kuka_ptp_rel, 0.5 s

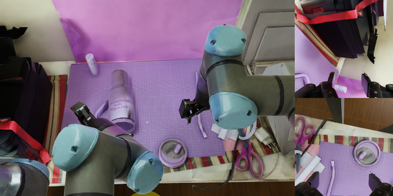R joints 89 -107 124 -105 -92 -11, 340 -183 187, -3 -2 -100, -19 98 -1, 88. L joints 3 -108 126 -58 -48 -60, 323 169 245, 64 61 -46, 34 32 89, 51. Camera 8 -32 843, 52 2 -85, 0 -100 -2

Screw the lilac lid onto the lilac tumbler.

R: PTP_REL {A1 10.66, A2 16.20, A3 1.29, A4 -9.73, A5 0.85, A6 7.50}
L: PTP_REL {A1 -19.14, A2 11.65, A3 16.78, A4 -5.14, A5 14.78, A6 -11.28}
L: GRIP(36.0)
